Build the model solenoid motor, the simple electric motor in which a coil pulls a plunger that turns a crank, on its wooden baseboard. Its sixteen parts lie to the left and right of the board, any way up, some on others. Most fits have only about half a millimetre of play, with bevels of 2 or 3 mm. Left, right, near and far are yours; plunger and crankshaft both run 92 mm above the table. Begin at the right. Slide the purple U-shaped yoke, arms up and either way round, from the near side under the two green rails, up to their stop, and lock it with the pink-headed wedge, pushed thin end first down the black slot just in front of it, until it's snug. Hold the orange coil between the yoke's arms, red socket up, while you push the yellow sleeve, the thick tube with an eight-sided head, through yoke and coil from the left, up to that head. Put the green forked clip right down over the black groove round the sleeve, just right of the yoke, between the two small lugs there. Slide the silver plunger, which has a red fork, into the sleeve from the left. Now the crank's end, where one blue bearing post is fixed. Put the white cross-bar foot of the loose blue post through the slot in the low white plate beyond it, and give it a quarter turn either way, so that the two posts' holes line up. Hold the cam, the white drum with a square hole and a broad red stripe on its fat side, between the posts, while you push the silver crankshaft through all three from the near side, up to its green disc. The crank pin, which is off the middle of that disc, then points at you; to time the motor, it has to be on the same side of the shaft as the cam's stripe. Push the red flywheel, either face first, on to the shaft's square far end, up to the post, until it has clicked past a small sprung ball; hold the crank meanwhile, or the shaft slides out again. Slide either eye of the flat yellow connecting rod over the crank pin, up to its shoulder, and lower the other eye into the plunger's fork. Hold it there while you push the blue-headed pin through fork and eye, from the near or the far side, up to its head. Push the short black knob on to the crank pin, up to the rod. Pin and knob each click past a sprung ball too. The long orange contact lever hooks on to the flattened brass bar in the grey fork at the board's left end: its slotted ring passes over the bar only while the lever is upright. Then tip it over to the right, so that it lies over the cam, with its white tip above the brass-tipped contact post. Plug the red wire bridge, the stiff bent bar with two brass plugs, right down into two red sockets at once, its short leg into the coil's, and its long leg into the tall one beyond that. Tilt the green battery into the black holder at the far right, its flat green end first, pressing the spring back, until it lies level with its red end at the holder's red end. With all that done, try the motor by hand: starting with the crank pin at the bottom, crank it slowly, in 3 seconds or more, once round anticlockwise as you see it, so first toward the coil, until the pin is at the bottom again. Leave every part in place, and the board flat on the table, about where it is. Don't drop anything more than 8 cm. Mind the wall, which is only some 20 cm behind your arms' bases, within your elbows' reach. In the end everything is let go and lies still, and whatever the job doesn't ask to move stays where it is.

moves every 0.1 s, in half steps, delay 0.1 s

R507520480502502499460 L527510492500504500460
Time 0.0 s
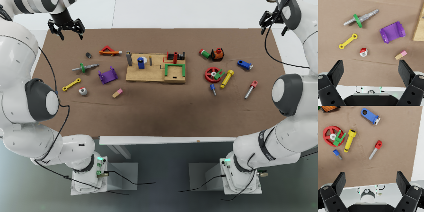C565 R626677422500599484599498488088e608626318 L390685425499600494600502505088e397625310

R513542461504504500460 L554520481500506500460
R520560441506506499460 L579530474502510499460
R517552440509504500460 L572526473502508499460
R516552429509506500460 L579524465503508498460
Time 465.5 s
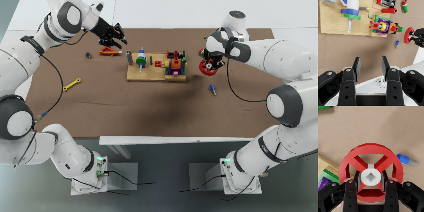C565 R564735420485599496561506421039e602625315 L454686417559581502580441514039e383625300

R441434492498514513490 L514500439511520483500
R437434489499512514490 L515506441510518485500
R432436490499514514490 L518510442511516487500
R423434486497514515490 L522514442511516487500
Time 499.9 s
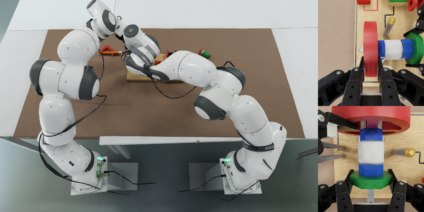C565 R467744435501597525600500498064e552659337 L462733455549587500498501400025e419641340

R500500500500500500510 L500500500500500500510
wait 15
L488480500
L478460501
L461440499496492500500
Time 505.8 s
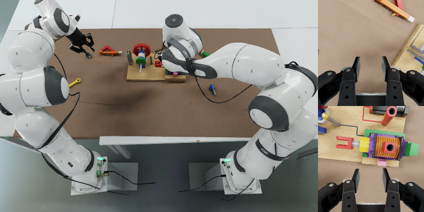C565 R512721417499598519600499509044e588628316 L397723438528596500587475543039e399629324

R598512475503490501500 L476494481493464504500
R583510481503492501500 L482492485495470503500
R586512477503492501500 L481492483495470503500
R588514476503490501500 L479492482495468503500
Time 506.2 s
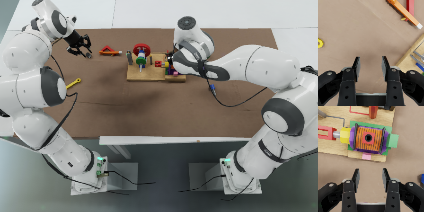C565 R523722414499599517599499512044e596625312 L393724436526597500581478555039e398628322

R596518474503490501500 L476494481495466503500
R581516480504492503500 L482492485497472502500
R582518479504492503500 L481492483497470504500
R586520477504490503500 L481492483496468505500
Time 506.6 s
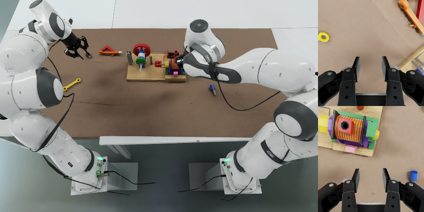C565 R535725410499599515599499516044e603624308 L389725434524597500573482566039e396627320

R594524475503488501500 L479494482496464505500
R578520480504492503500 L485492485497472502500
R580524479502492503500 L482492485497470502500
R581528478502492503500 L480494484495468503500
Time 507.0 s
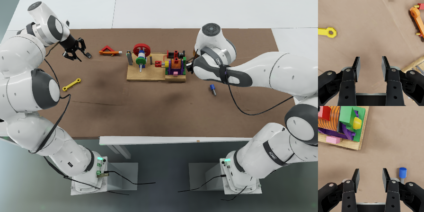C565 R546728407498599514598499520044e609623304 L385727431522598500563486576039e394627318

R589534475504490503500 L475494484496464505500
R573528480504492503500 L482492487497470504500
R572532478504494503500 L481492486497468504500
R572536478504496503500 L477494483497464504500
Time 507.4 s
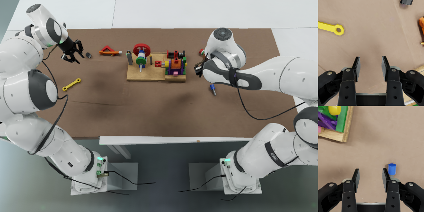C565 R558732405498599513597499524044e615623300 L382728429520598499553490584039e393626317

R578542480504496503500 L474494482497462504500
R578550480504496503500 L467498477496456505500
R578556480506498503500 L463500475496450505500
R562558484506498503500 L459504472495444507500
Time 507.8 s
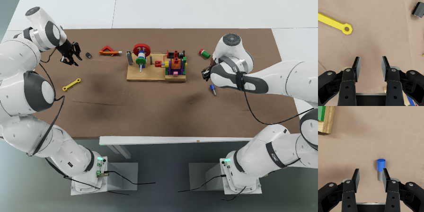C565 R568738402498599512597499525044e618624298 L378730426517599499537494593039e391626315

R546560488506498503500 L461506471495442507500
R526554493505498504500 L464506472497442506500
R513550499 L467506473498442508500
R507536505 L469506474498442508500
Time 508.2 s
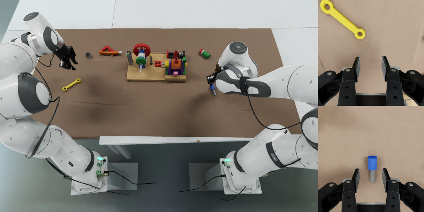C565 R574746400496599513597500525044e619624297 L372734421513599499511500599039e388626313

R506526510 L472506474499440507500
R506518510 L476506477499440507500
R504514511 L476508477500440509500e491496471
R506514510 L477508479500440509500
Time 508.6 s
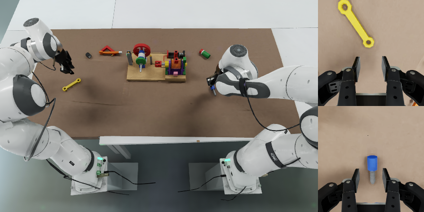C565 R575748399496599513597501525044e619624298 L368738417509600499483503599039e387625311

R504512511 L477510479500442509500
R505512509 L479512479501442511500
R503510505 L480512481501440511500
R501506502 L487514484503448510500
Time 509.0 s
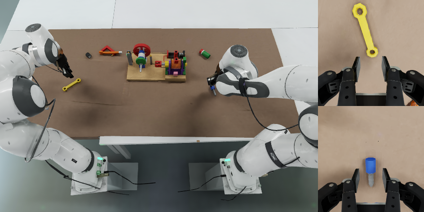C565 R575750401496599514597501525044e618624299 L365743413504600498457503590039e387625310

L490512490504458507500
R496498497 L492510493503468505500
R496498497 L491504496503476505500
L491502500502482503500
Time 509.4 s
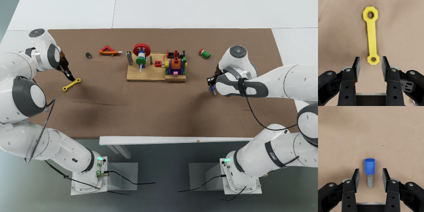C565 R575750401496599514597500526044e618624300 L364747411502600499441502581039e387625309

L490502503504488503500
L490506506504490503500
L490508508502492503500
L490508508502492503500
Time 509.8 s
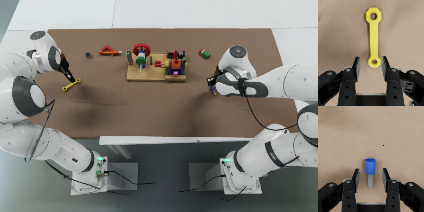C565 R575750401496599514597500526044e618624300 L364749410501600499439501579039e387625309

L490502510502492503500
L489500513502492503500
L489498513502492503500
L487496514502492503500
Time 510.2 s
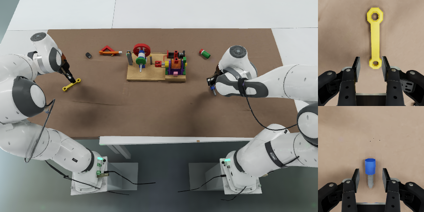C565 R575750401496599514597500526044e618624300 L364750410501600500439501579039e387625309

L489496513502492503500
L489496513502492503500
L490496510499492503500
L491498509499494503500
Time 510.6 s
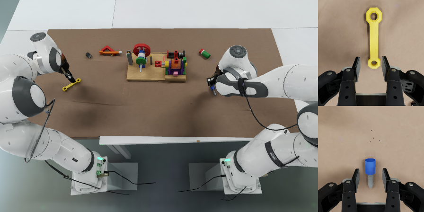C565 R575750401496599514597500526044e618624300 L364750410501600501437500578039e387625309

L493498508
L493498508
L495498507
L497500504
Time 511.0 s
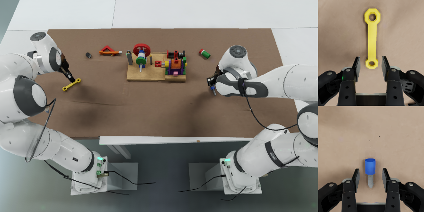C565 R575750401496599514597500526044e618624300 L363750411500600501436500576039e387625310

hold
hold
L503498498
L503498498
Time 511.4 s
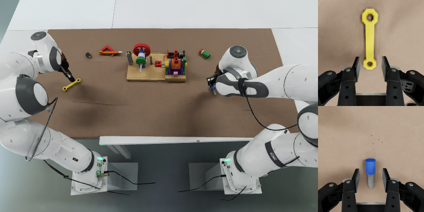C565 R575750401496599514597500526044e618624300 L362750412499600500436499576039e388625311

L503498498
L503498498
L503498498
L503498498
L503498498
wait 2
R499516503 L502514499
R500530504 L502528499500504500500
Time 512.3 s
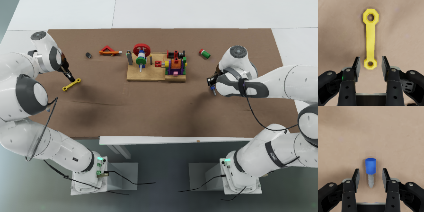C565 R575750401496599514597500526044e618624299 L363750411499600500435500576039e388625311

R499540507499502498500 L502540499
R500538509 L499540498500506500500
R501540513 L498542501501506502500
R501540518 L498540501503506501500
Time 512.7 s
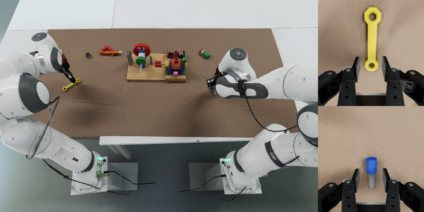C565 R575753400495599515597501526044e617624300 L363753411501600499435501576039e389626313

R501540518 L498536501504506503500
R500540516 L498536501504506503500
R500538516 L499534498
R499538514 L500534500
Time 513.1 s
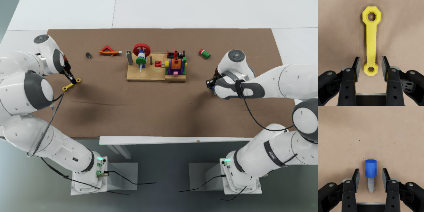C565 R575756400496599515597500526044e615624303 L363756411500600499435501576039e390626316

R499534514 L500530500
R499528514 L500524500
R498524513 L500520500
R498520513 L500516500
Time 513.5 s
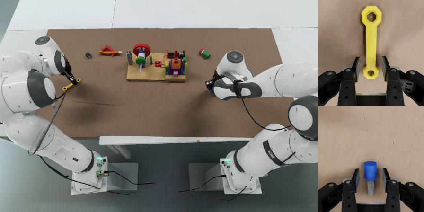C565 R575758401497599515597499526044e613624305 L363759411500600499435501576039e391627318

R498518513 L500514500
R498516513 L502514499
R500516512 L502512499
R500512512 L501508497
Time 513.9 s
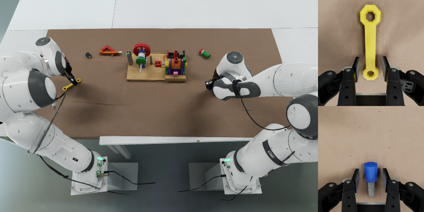C565 R575759401496599515597500524044e612624306 L363760411500600500436500577039e392627318

R501506511 L499504498
R500500509
R500496504
R500494500
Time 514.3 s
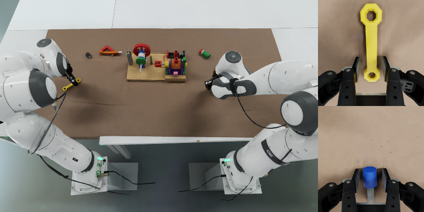C565 R575761402497599514597500524044e610624309 L363761411500600500437500578039e392627319

R500496496
R501496493
R501496493
R501496493
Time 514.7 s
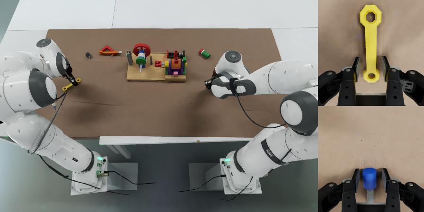C565 R575761403497599514597499525044e609624309 L363761411500600500437499578039e392627318

R501496493
R501496493
R501496493
R501496493
R501496493
R501496493
R500496496
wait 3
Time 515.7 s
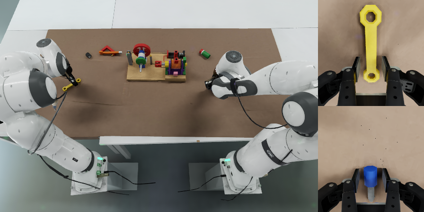C565 R575760402496599514597500525044e610624308 L363761411500600500437499578039e392627318

hold
R503502501502500499460 L501498502499500498462
R503502501502500499460 L501498502499500498462
R503502501502500499460 L500498500500500500463
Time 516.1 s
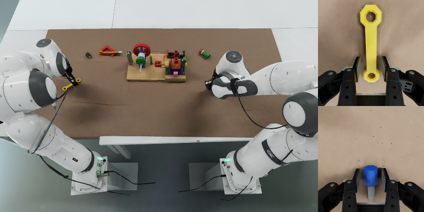C565 R575760402496599514597500525033e611624308 L363761411500600500437500578030e392627318

R502500503502500499476 L498498501500500500479
R502500503502500499478 L498498501500500500485
R502500503502500499478 L498498501500500500485
R502500503502500499478 L498498501500500500485
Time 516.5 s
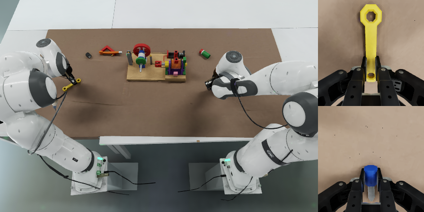C565 R575760402496599514597500525023e611624308 L363760411500600501437500578016e392627318

R502500503
R502500503
hold
hold
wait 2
